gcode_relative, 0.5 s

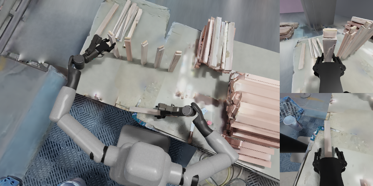R 327 -20 60, -9 70 -71, 99 14 0, 61. L 659 378 249, 82 -47 -34, -50 -87 -1, 36. Camera 125 50 1447, 21 5 -98, 26 -97 0

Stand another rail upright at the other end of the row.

T1 G91 G1 X-1.5 Y9.9 Z-31.5 A-0.2 B0.3 C0.0 S55.5
T2 G91 G1 X-1.6 Y0.8 Z-14.5 A0.0 B0.0 C0.0 S0.0
